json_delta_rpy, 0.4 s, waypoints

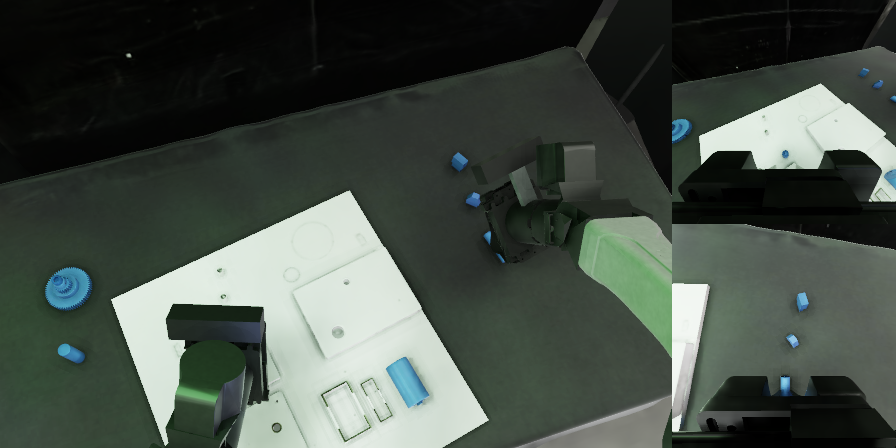R 389 -331 19, 50 9 -86, 18 -98 0, 11. L 347 62 68, 75 -29 -60, -35 -94 1, 29. Camera 166 9 772, 40 -15 -90, -32 -95 1

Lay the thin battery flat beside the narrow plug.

{"right": {"position": {"x": -1.6, "y": 0.2, "z": -1.8}, "rotation": {"roll": 0.1, "pitch": 0.6, "yaw": 0.0}, "grip": 0.46}, "left": {"position": {"x": 3.3, "y": -1.0, "z": -3.2}, "rotation": {"roll": 0.3, "pitch": 0.3, "yaw": 0.1}, "grip": 0.40}}
